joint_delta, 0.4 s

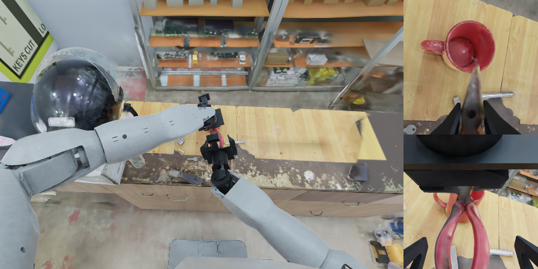R joints -4 -20 50 94 -19 -19 -43, 533 -6 166, 93 3 -38, 14 -95 28, 88. L joints 52 32 -85 -85 121 8 -49, 620 15 168, 44 -19 -88, 15 -95 28, 23. Torso joints -36. Base. Head 0 62. Camera 162 62 892, 48 0 -88, 2 -100 1

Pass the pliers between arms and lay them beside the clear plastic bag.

R549471444574481435547501 L511500503524505528506477 B500500500
